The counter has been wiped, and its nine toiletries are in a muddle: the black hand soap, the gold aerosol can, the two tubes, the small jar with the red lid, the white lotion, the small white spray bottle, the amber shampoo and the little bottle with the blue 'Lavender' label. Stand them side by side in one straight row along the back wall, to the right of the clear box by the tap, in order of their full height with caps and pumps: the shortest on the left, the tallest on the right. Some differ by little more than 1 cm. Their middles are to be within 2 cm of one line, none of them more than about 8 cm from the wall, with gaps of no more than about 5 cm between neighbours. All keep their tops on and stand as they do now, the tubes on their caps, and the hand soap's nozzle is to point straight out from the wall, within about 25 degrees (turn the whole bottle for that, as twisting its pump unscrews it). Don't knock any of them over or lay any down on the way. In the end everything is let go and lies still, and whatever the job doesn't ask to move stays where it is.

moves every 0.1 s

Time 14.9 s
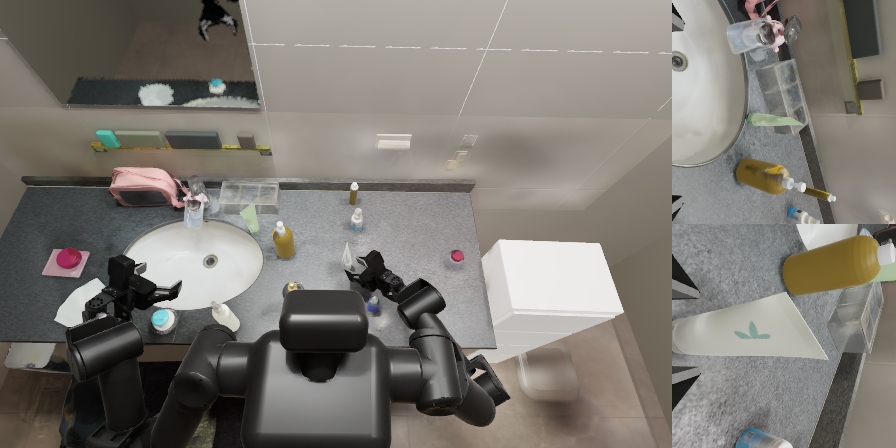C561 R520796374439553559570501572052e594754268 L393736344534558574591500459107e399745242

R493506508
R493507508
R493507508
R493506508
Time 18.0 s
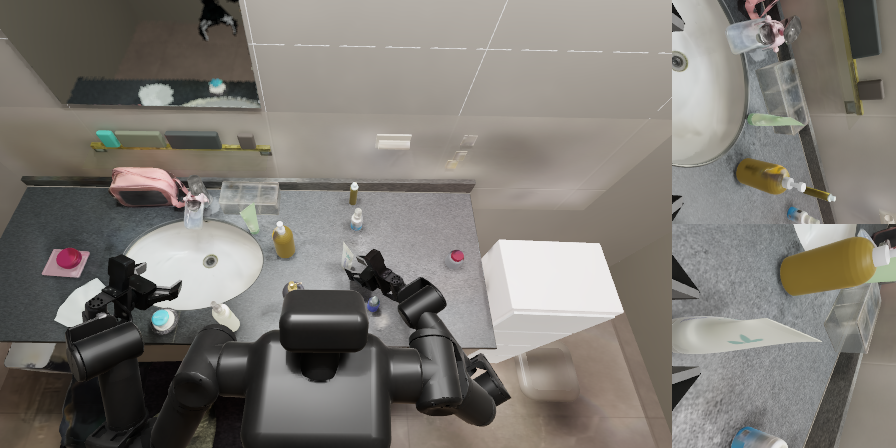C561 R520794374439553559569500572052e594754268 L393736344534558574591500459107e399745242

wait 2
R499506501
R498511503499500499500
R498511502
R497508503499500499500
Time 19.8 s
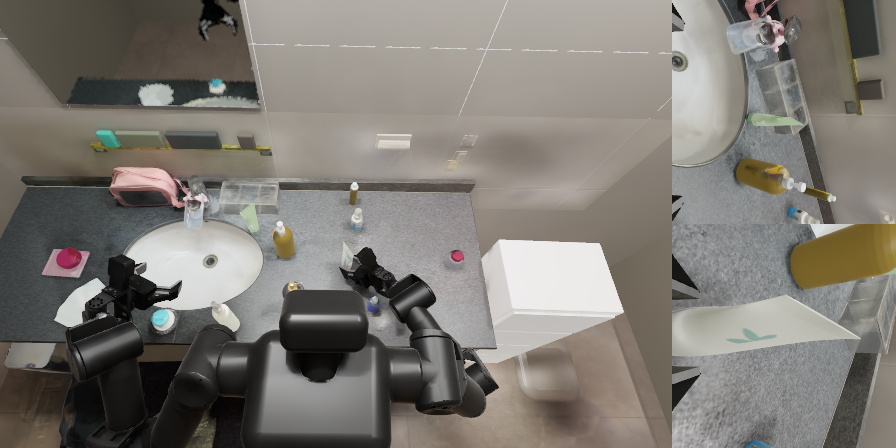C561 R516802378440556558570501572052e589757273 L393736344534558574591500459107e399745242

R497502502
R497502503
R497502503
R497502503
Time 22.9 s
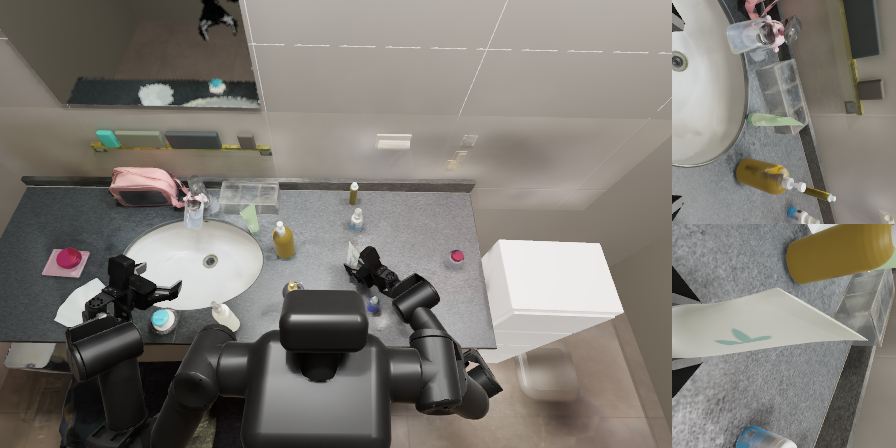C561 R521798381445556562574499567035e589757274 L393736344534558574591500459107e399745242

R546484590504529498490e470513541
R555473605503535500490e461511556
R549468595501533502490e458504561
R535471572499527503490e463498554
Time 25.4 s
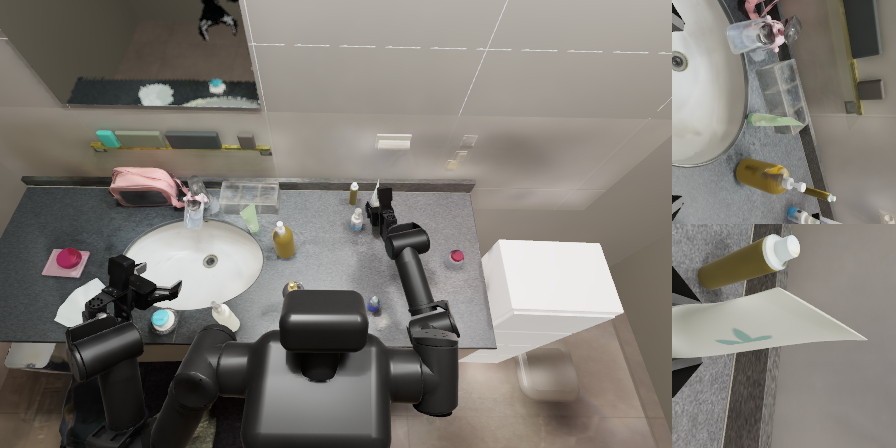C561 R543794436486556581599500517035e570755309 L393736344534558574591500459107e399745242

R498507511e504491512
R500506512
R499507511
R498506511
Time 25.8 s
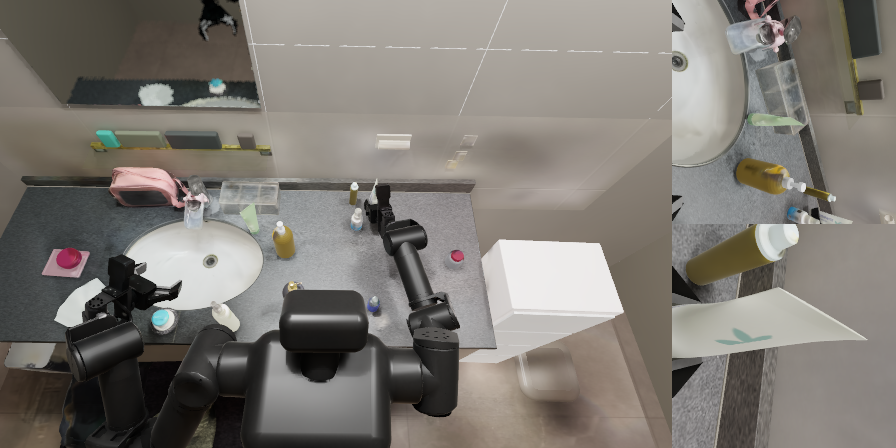C561 R542797441486556581599500517035e569752315 L393736344534558574591500459107e399745242

R498506511
R498506511
R498506511e500490513
R498507511e500489514
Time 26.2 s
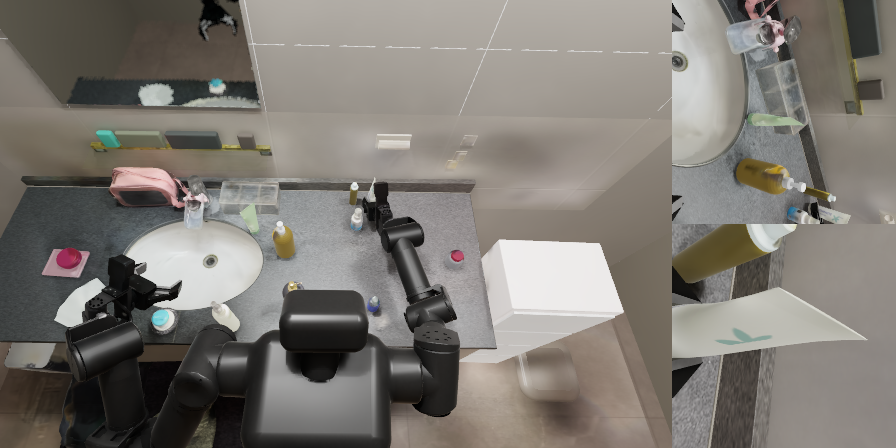C561 R541800445485556581599501517035e567749319 L393736344534558574591500459107e399745242

R500507512
R498507509
R498507507
R500506504
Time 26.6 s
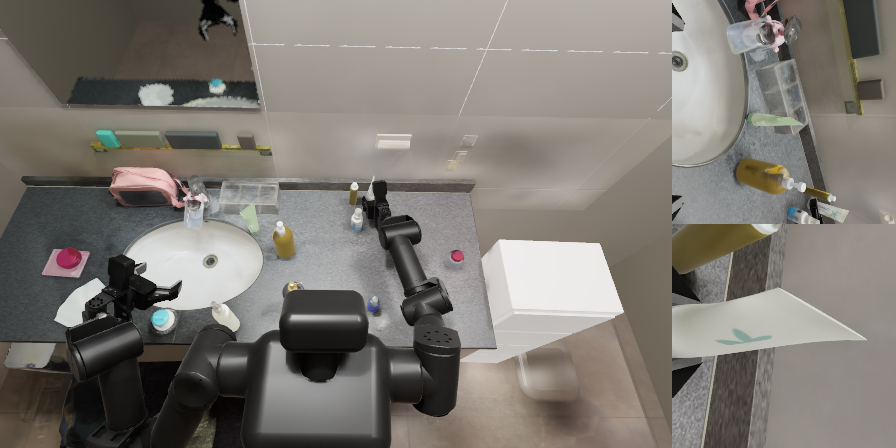C561 R540803448486556581599500517035e565746323 L393736344534558574591500459107e399745242

R500504503
R500501502501500500514e505495504
Re507496503
R503501500500499499515
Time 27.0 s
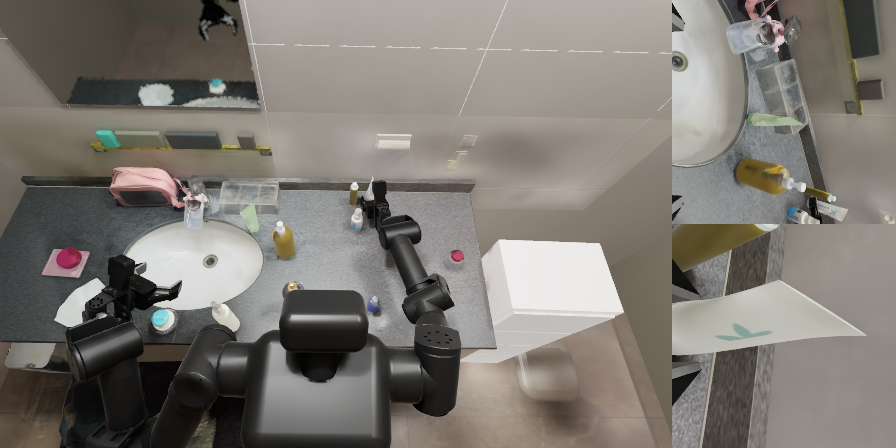C561 R540804449485556582598501517047e566745324 L393736344534558574591500459107e399745242

R501501500500500500507
R502498496
R502496492
R504491483
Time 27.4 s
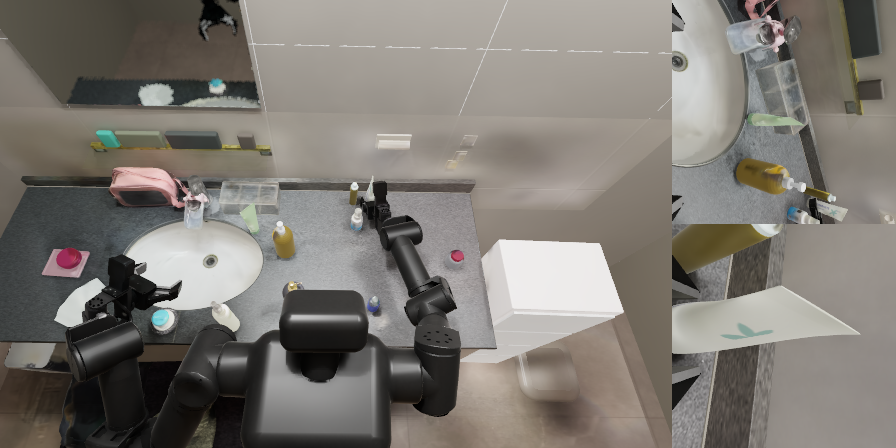C561 R540802448486555582599500517051e568746323 L393736344534558574591500459107e399745242

R505486477
R506481468e533509473
R506477462e535508469
R507476459
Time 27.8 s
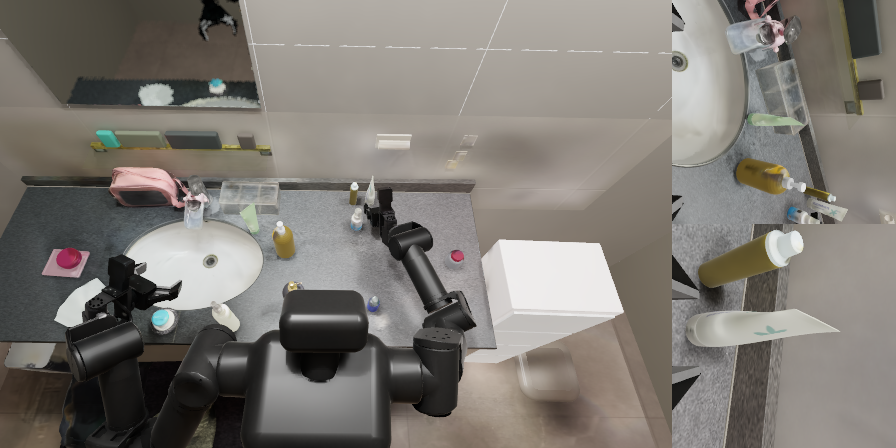C561 R543793434486556582599500517051e581750311 L393736344534558574591500459107e399745242

R506475460
R507478465
R506481470
R504488478500499500531
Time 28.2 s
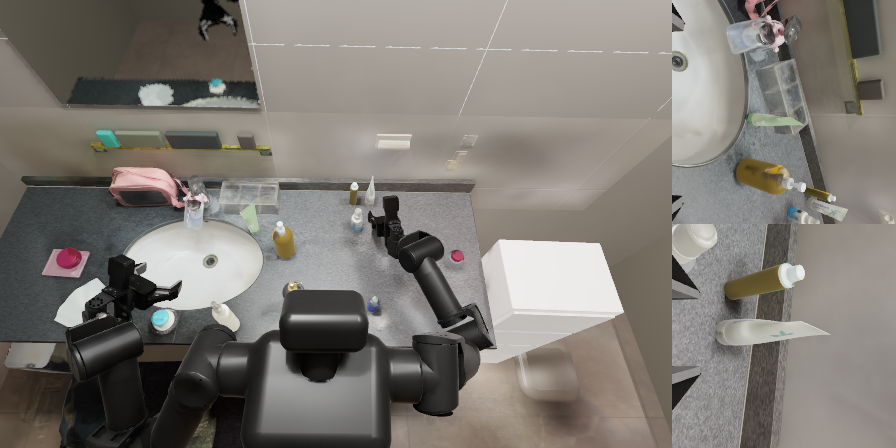C561 R545785421486556582599500517057e590751301 L393736344534558574591500459107e399745242

R503492486500499500531
R502497493500500500521
R501499498500500500505
hold
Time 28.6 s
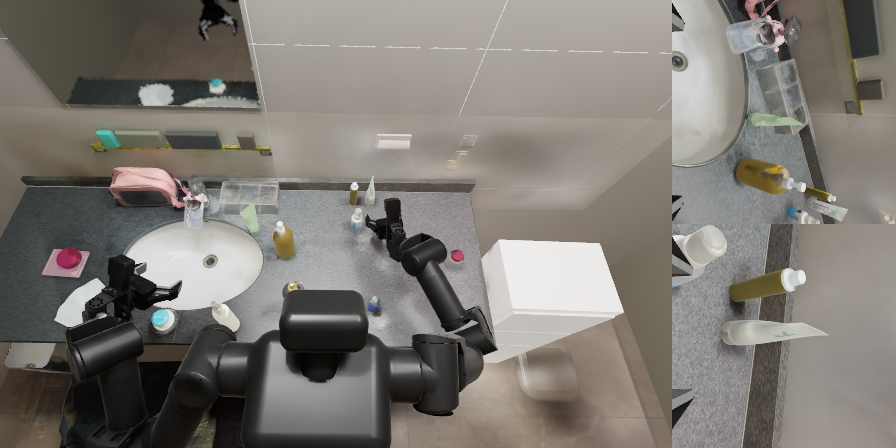C561 R546783418485556582598500517082e592751298 L393736344534558574591500459107e399745242

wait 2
R495499497500498500500e501500499
R481496490502492500500e503500496
R463493478504484500500e507499491
R446492463504476500500e510498487
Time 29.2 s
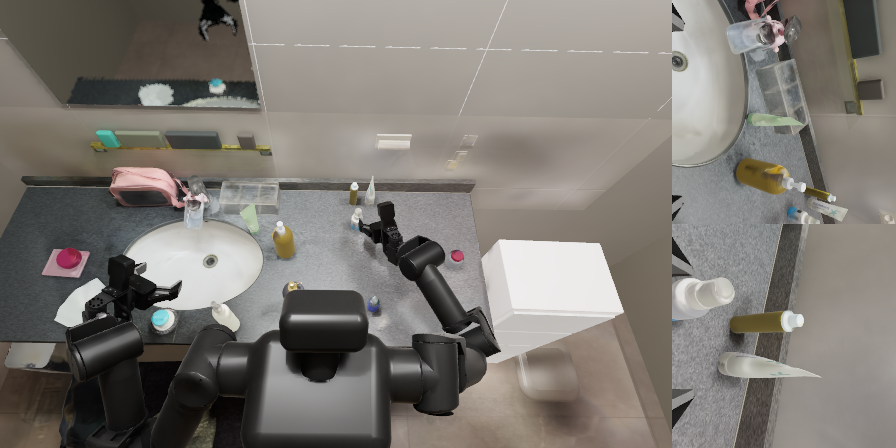C561 R535781412471552580594499534082e594750296 L393736344534558574591500459107e399745242

R435492448504470500500e512497485
R429491432503466500500e513496483
R428492416502464500500e514495482
R433491405501464501500e514494481
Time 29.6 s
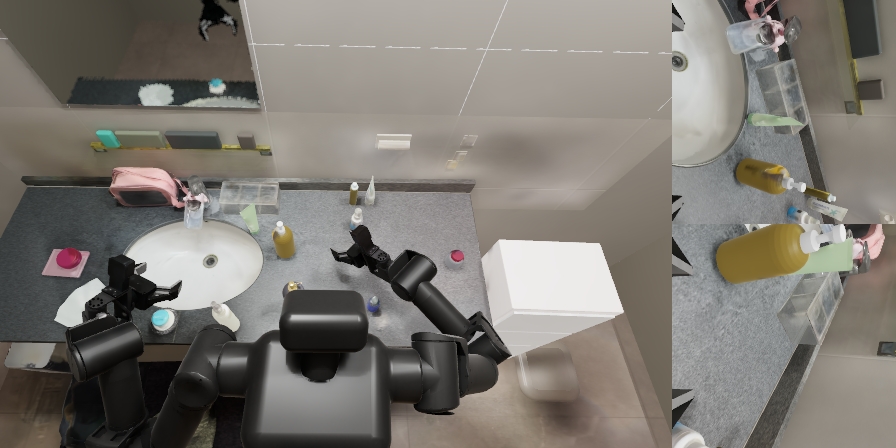C561 R506776383436549559566497575082e599749290 L393736344534558574591500459107e399745242

R442490399500465502500e514494481
R454489403499467502500e513494483
R467490414498472502500e510494487
R479490433498480502500e508495489
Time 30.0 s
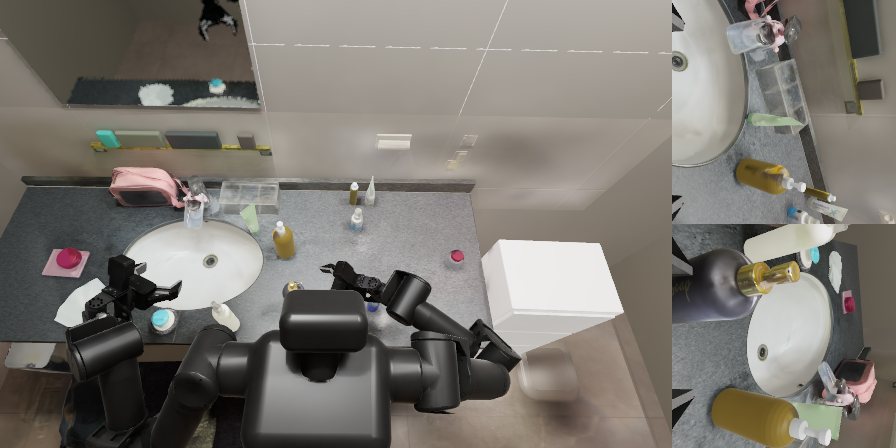C561 R488772347416547525528500596082e603746284 L393736344534558574591500459107e399745242

R489494458499488501500e505497493
R496497483500495501500e502498497
R499500496
hold
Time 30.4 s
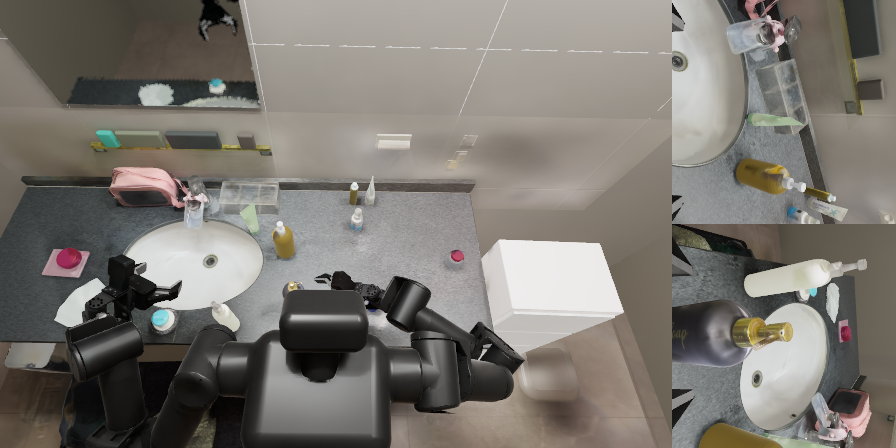C561 R486770339413546518521500598082e604746282 L393736344534558574591500459107e399745242

hold
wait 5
R495503501
R491506502
R489507502
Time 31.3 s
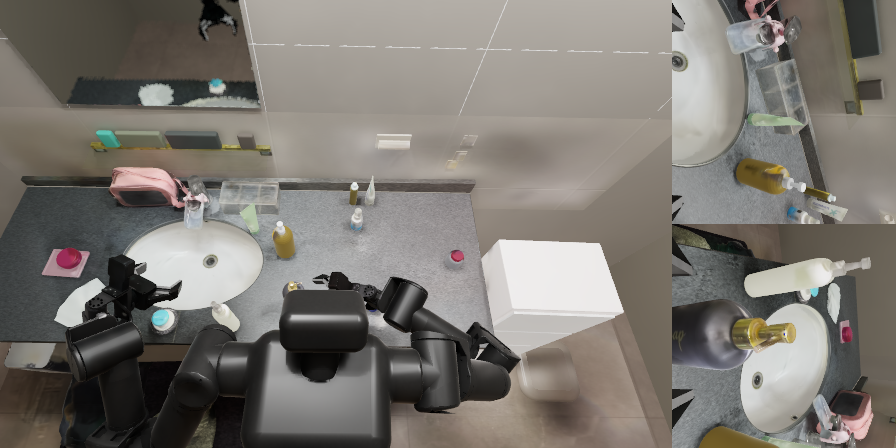C561 R485772339413546518520500598082e603747283 L393736344534558574591500459107e399745242

R489507503
R489507503
R489507503
R489507502
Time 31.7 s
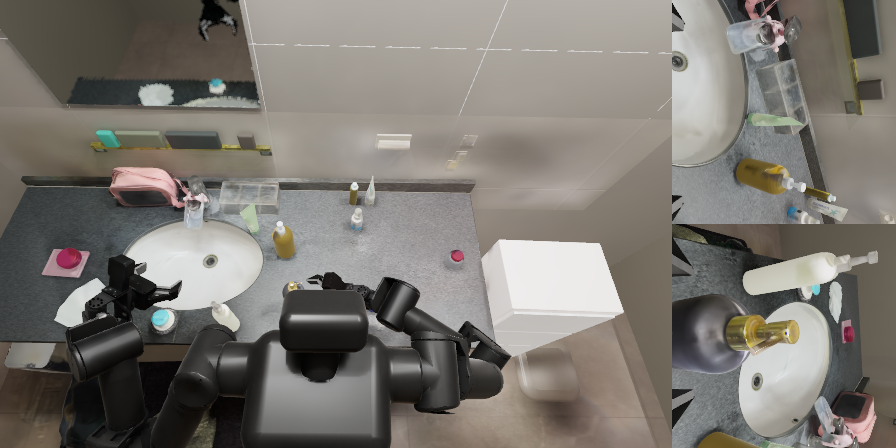C561 R480775340413547518520500598082e599750284 L393736344534558574591500459107e399745242

R489506503
R488506503
R488507503
R489507503
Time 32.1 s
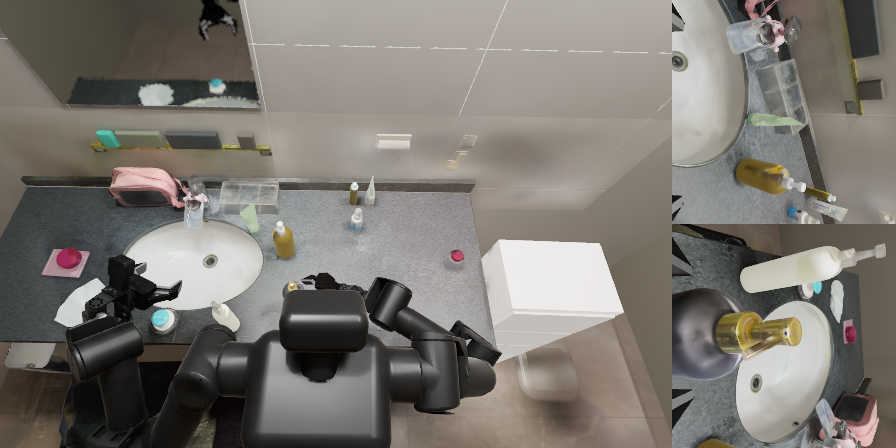C561 R475779341413547518520500598082e594753286 L393736344534558574591500459107e399745242

R489506503
R488506503
R488506503
R490505503
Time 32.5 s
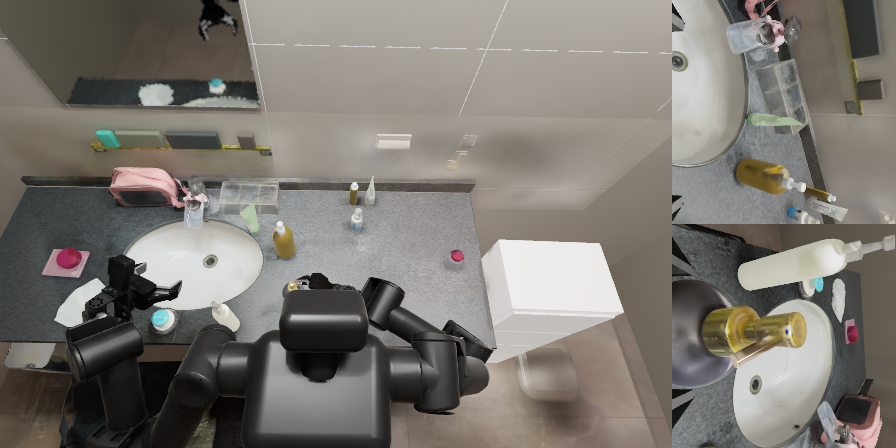C561 R471781342413547518520500598082e591755287 L393736344534558574591500459107e399745242

R491504503
R494503502500500500493
R496501501500500500493
R498500501500500500473
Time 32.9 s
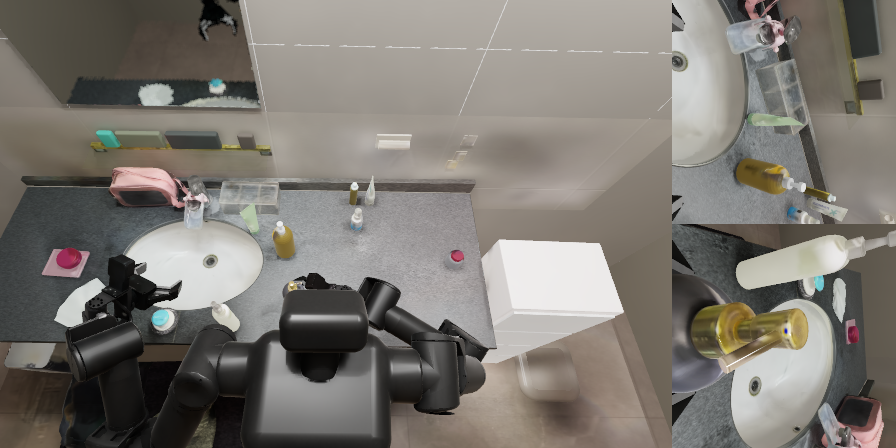C561 R469783343413547518520501598073e589756288 L393736344534558574591500459107e399745242

R498500501500500500477
R499500501500500500485
R499499501500500500485
R503495500500500500485
R505491500
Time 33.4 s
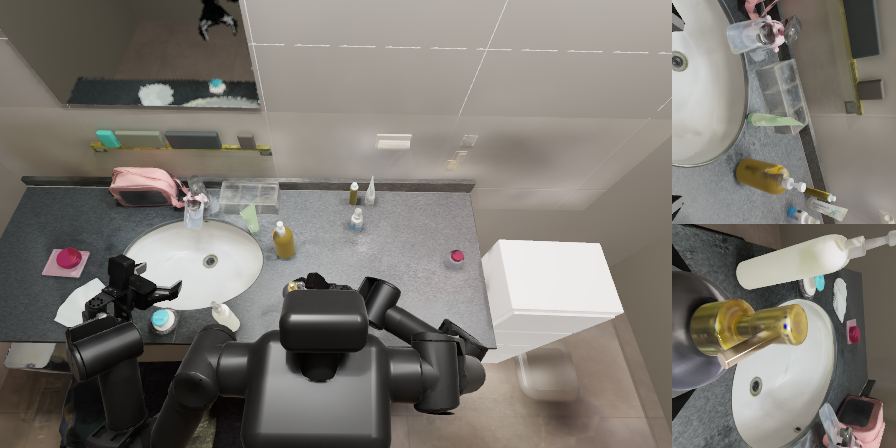C561 R470783343414547517520501598069e590755288 L393736344534558574591500459107e399745242

R513484498
R519477497
R530473495
R538469494
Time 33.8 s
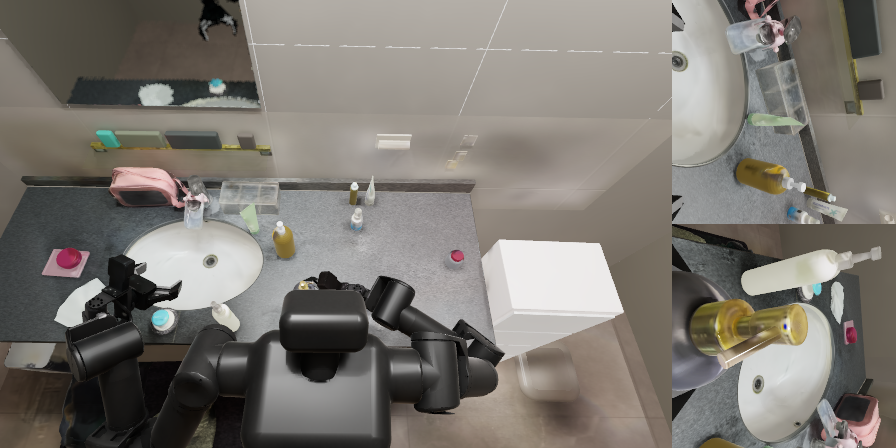C561 R480775340414548517520502598069e598750285 L393736344534558574591500459107e399745242

R536471494
R531473495
R521480496
R514485499
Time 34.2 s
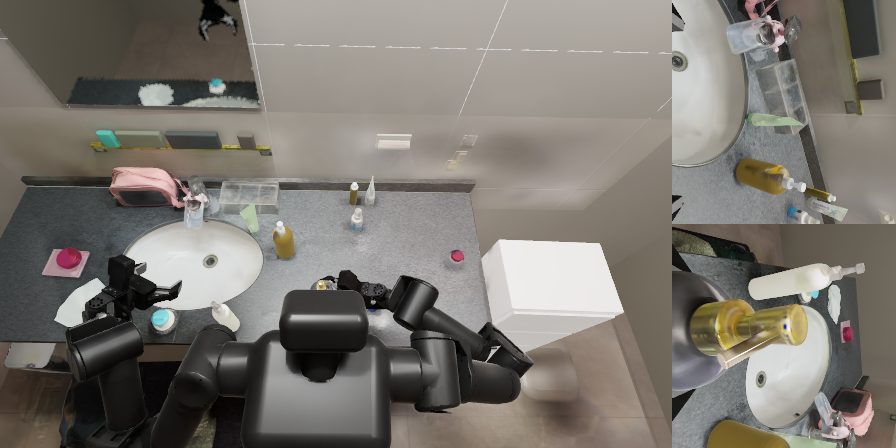C561 R492768338414548517521501598069e608742281 L393736344534558574591500459107e399745242

R506490499
R501493500
R498495499
R498495499
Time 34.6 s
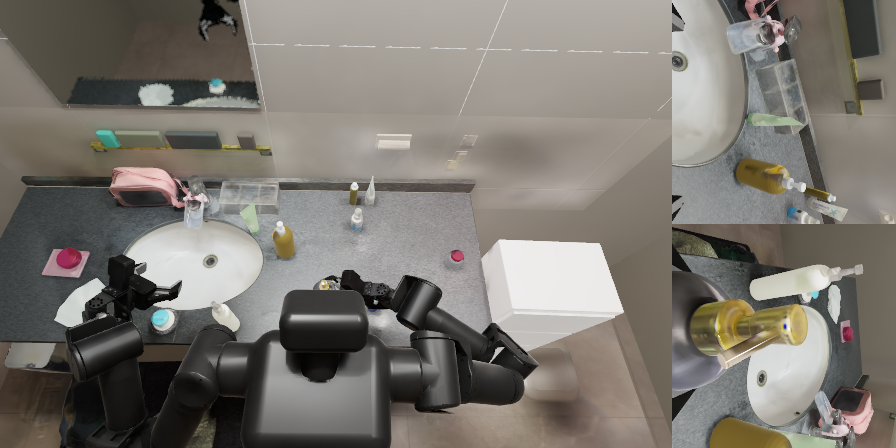C561 R493767338414548518521501598069e609741280 L393736344534558574591500459107e399745242

R498495500
R499497500
R499498500
hold
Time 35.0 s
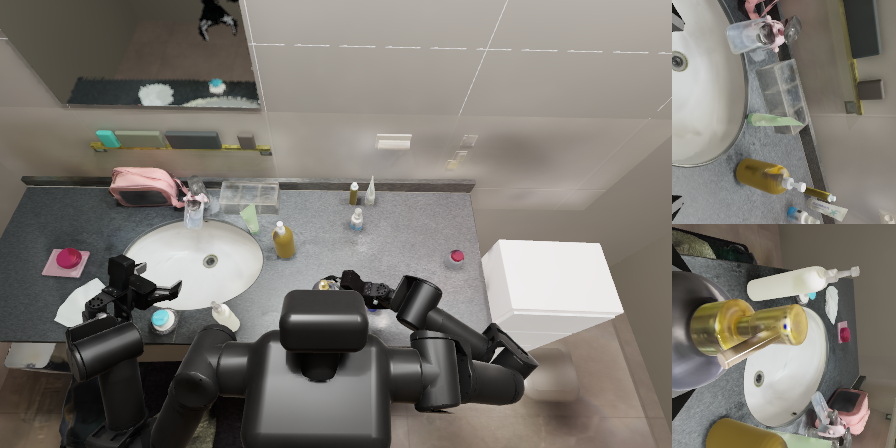C561 R492766338413547518520501598069e609741280 L393736344534558574591500459107e399745242

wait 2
R501500508501502500490e499501501
R507501528503508499490e496503504
R517503557505515498490e493506507
R530503583507521498490e490509511
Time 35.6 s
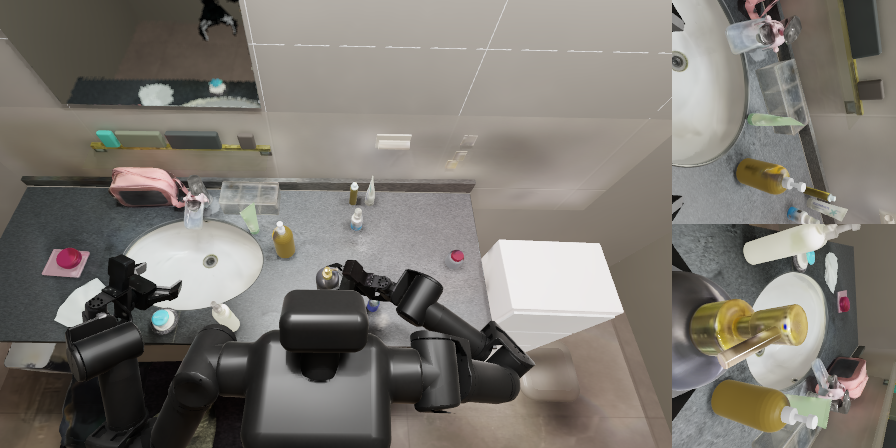C561 R497766354418546533535495594069e607743282 L393736344534558574591500459107e399745242

R544500602509528498490e487510514
R559494614510533498490e485511518
R575489617509536500490e482511521
R591486614507539501490e480510523
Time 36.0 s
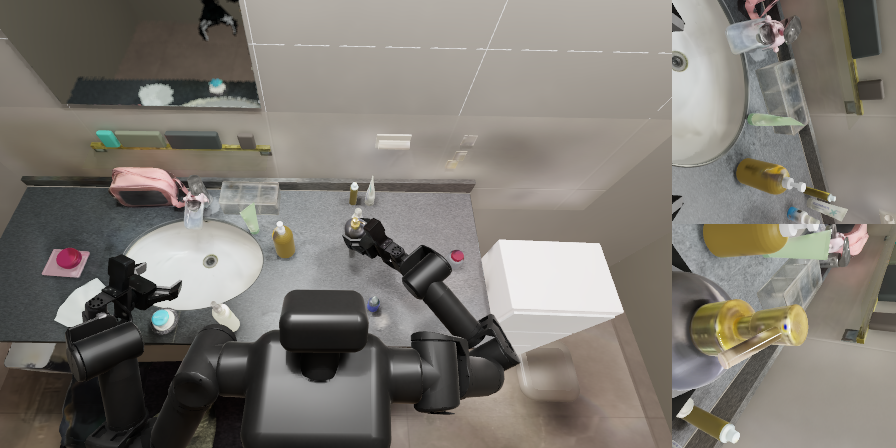C561 R518764393440542568569485571069e602747288 L393736344534558574591500459107e399745242

R603486604506541503490e479509525
R609488588504541504490e478507526
R609496570501540505490e478505526
R604504552499537507490e478503526
